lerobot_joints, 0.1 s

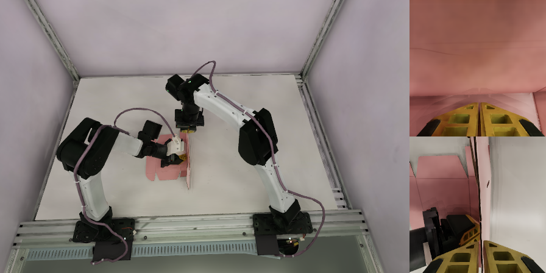R joints 43 128 122 -78 -5 41, 328 18 131, 1 14 -99, 3 -99 -14, 1. L joints -26 109 43 8 47 49, 269 37 16, -1 -81 -59, -100 0 1, 0. Camera -179 -23 900, 53 -3 -85, -4 -100 1
{"right_j1.pos": 42.7, "right_j2.pos": 128.0, "right_j3.pos": 122.0, "right_j4.pos": -77.7, "right_j5.pos": -5.4, "right_j6.pos": 40.9, "right_grip.pos": 1, "left_j1.pos": -26.1, "left_j2.pos": 109.2, "left_j3.pos": 43.0, "left_j4.pos": 7.6, "left_j5.pos": 46.6, "left_j6.pos": 49.5, "left_grip.pos": 0}

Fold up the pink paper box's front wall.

{"right_j1.pos": 42.5, "right_j2.pos": 127.7, "right_j3.pos": 121.2, "right_j4.pos": -77.5, "right_j5.pos": -4.9, "right_j6.pos": 41.4, "right_grip.pos": 0, "left_j1.pos": -26.3, "left_j2.pos": 108.7, "left_j3.pos": 43.2, "left_j4.pos": 5.6, "left_j5.pos": 44.8, "left_j6.pos": 49.9, "left_grip.pos": 0}
